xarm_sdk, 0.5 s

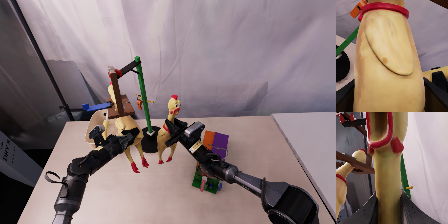R 396 35 375, 74 62 25, 67 -72 -18, 19. L 346 189 360, 80 -51 -31, -14 -66 74, 68. Camera -63 51 894, 70 -1 -71, -3 -100 -2
right.set_servo_cartesian([396.1, 35.1, 374.8, -35.4, -71.8, -103.2])
right.set_gripper_position(164)
left.set_servo_cartesian([346.3, 188.6, 360.0, 112.9, -36.9, 43.3])
left.set_gripper_position(576)

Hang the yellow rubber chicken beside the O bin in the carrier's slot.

right.set_servo_cartesian([397.5, 36.2, 371.9, -36.2, -72.3, -102.3])
right.set_gripper_position(0)
left.set_servo_cartesian([346.3, 188.6, 360.1, 112.9, -36.9, 43.3])
left.set_gripper_position(229)
